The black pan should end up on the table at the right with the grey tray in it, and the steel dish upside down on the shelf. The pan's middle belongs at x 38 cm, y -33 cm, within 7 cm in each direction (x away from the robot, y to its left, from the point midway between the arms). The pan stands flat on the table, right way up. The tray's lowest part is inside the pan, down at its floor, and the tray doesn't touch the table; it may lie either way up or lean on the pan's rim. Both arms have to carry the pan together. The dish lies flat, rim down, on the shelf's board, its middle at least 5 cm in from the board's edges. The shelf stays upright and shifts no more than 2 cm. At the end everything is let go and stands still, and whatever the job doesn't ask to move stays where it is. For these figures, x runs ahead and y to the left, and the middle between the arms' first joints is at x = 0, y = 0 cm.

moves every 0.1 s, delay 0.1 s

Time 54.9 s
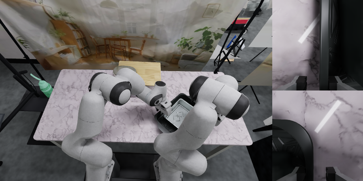C556 R622774371474596500564518425034e576632330 L541776387506597478564479426034e466645352

R489492505502496503500 L510485491
R491481505502496503500 L509472494
R493470504502496504500 L508460496
R495455503501496504500 L505445495
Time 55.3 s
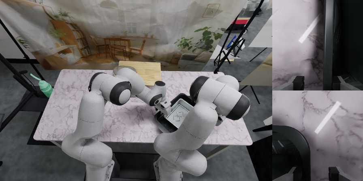C556 R623773372474597501564518425034e576631329 L541775387506597478564480426034e466645351

R496443502501496503500 L502434492
R493435502501496503500 L499428486
R489432502501497503500 L496427480
R485439502500497503500 L495436475
